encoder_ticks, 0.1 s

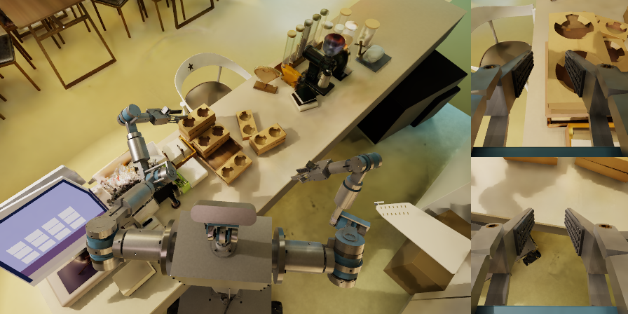R joints 137 -69 -77 -105 53 136 -35, 418 -299 229, 27 42 -87, 83 -55 -1, 38. L joints -142 -103 58 -69 -13 85 61, 751 298 192, 59 -54 -60, -68 -73 -1, 39. Camera -162 -34 1406, 48 2 -87, 7 -100 2
3604,1265,1173,857,2653,3595,1645,38,430,873,2707,1268,1899,3016,2748,39

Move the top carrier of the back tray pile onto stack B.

3604,1265,1173,857,2653,3595,1645,40,437,871,2704,1275,1896,3005,2752,40
